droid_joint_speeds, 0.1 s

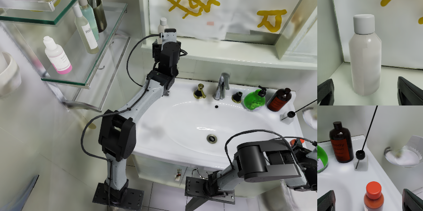R joints -81 93 42 26 -59 -21, 113 -588 168, 82 -54 -22, -55 -83 -1, 69. L joints -20 108 100 7 -35 0, 525 -38 392, 100 3 -2, 3 -100 -1, 67. Camera -144 29 881, 57 -3 -82, -7 -100 -1

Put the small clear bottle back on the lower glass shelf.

[0.00, 0.00, 0.00, 0.00, 0.00, 0.00, 0.29, 0.14, 0.42, 0.61, -0.21, 0.13, -0.02, 0.25]
